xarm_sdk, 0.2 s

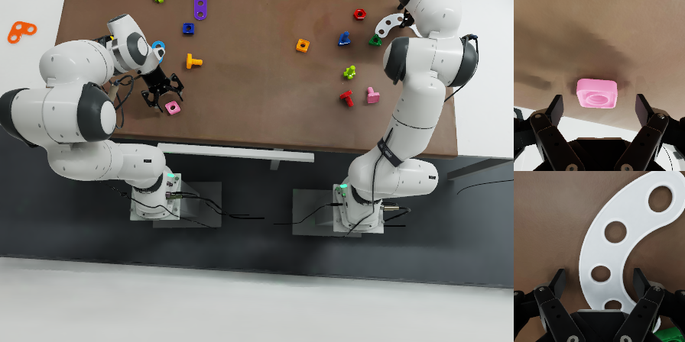R 707 -551 8, 0 0 -100, -100 -5 0, 81. L 270 336 19, -46 -33 -83, 58 -82 0, 83. Camera -204 -13 1178, 20 1 -98, 6 -100 0
right.set_servo_cartesian([707.4, -551.0, 8.5, -179.9, 0.3, -87.1])
right.set_gripper_position(791)
left.set_servo_cartesian([270.0, 336.2, 19.2, 179.8, 34.3, 35.1])
left.set_gripper_position(801)

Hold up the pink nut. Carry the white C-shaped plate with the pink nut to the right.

right.set_servo_cartesian([708.7, -550.9, 2.5, -179.8, 0.2, -87.4])
right.set_gripper_position(792)
left.set_servo_cartesian([268.8, 335.9, 17.1, 180.0, 34.4, 35.2])
left.set_gripper_position(778)
